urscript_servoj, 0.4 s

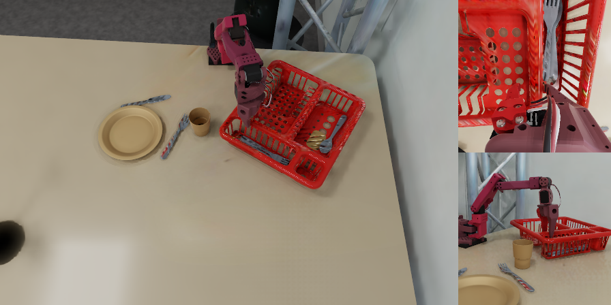R joints -16 35 -41 88 135, 260 66 66, 11 2 -99, 83 -55 8, 32. Camera 694 11 740, -45 0 -89, 0 100 0
servoj([-0.2842, 0.6098, -0.7237, 1.5395, 2.3492])
rq_move(185)

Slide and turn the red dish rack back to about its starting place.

servoj([-0.2787, 0.2151, -0.4029, 1.4737, 2.3454])
rq_move(184)
